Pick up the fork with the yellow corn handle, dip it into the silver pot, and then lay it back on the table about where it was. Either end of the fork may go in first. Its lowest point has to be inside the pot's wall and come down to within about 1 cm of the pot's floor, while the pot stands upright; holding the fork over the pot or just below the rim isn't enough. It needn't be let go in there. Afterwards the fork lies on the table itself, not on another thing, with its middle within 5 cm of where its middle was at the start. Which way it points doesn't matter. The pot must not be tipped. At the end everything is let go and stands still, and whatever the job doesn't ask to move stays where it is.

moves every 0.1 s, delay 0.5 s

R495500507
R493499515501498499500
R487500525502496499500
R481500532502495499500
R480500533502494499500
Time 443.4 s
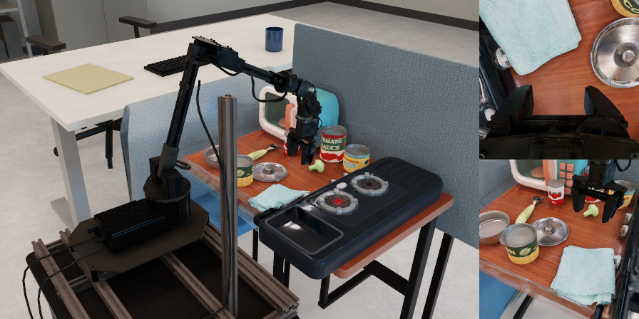C529 R532643493494599488455508589052

R479501535503493499493
R479502535503493499493
R481501535503493499495
R480503536504492499495
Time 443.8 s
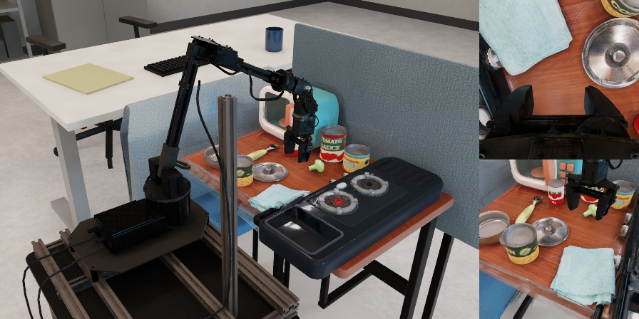C529 R530643498495599488455508589052

R480506537505491499500
R480506535504491499500
R483509530504491499500
R486511525504491499500
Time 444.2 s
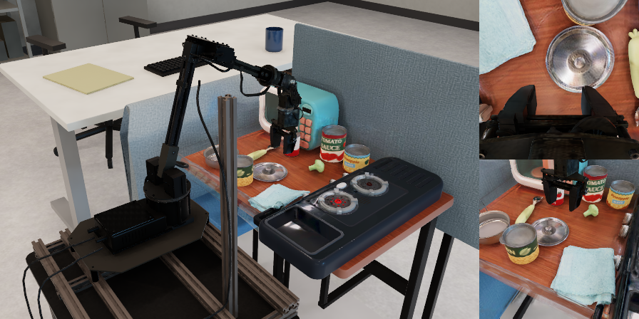C529 R522643509496599489449507586045

R489510520504493500500
R493508517503495500500
R494506515503495499500
R495505513503495499500
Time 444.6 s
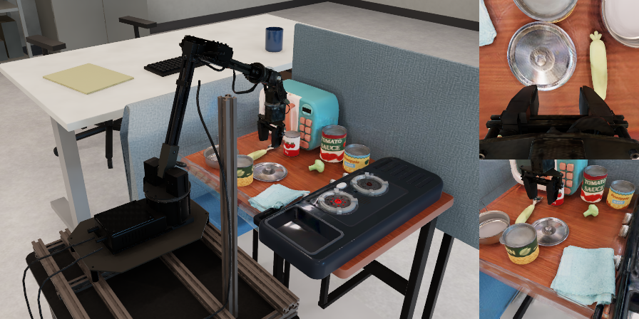C529 R516645520497600493440504580041

R497505510502496499500
R498506508502497499500
R499506507502497499500
R499507506502497500500
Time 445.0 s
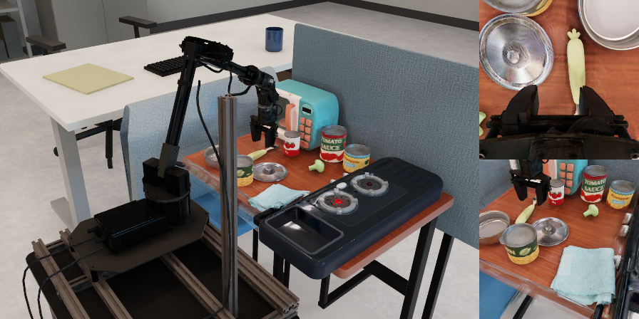C529 R512649526498600495435502576041

R499506506502498500500
R499504505
R499501504
R500500504
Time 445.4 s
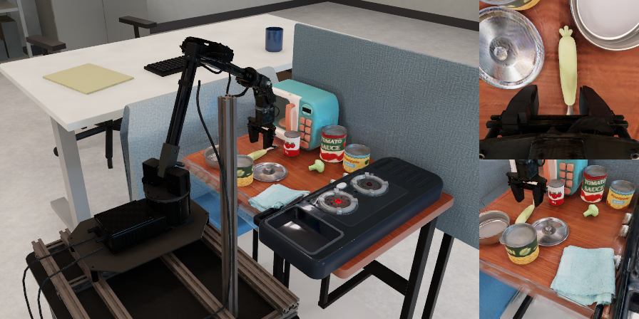C529 R511651529499600497433502574041

R500500504
R500500504
R500500504
R500500504
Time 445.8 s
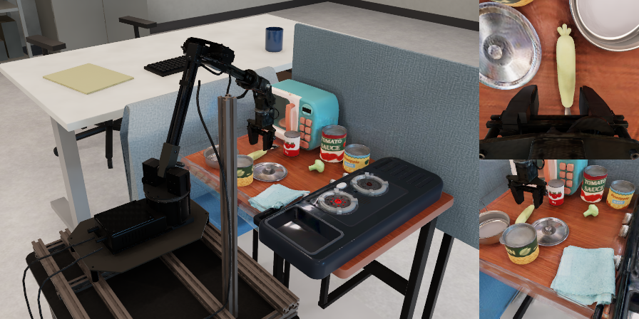C529 R511653529499600497432501573041

R500501504
R500501503
R500500504
R500500504
R500500504
R500500504
R499506507
R499511509
R499511508
R499509507
R500508507
R500508506
R500508506
R500506505
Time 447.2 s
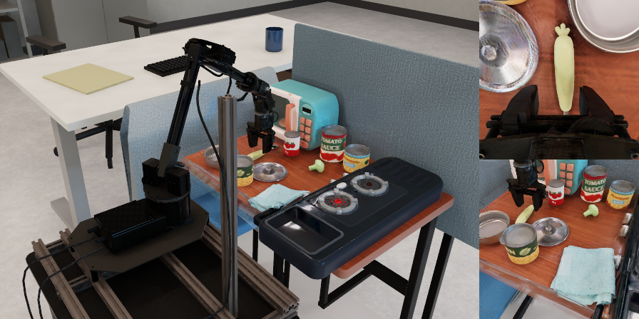C529 R510656530498600497431501573041

R500506505
R500505505
R500504504501500500460
R500502504501500500460
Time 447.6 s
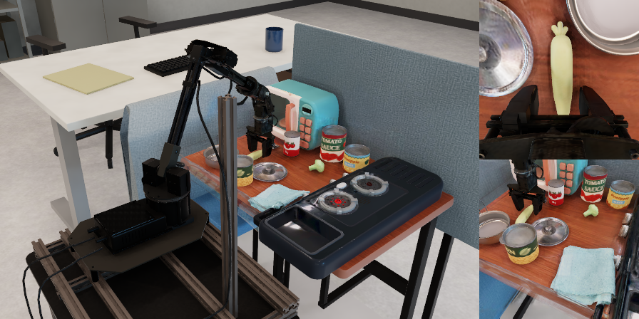C529 R510659531498600497431501572041

R499501504502499499474
R500500504502500499481
R500500505502500500481
R500499504502500500481
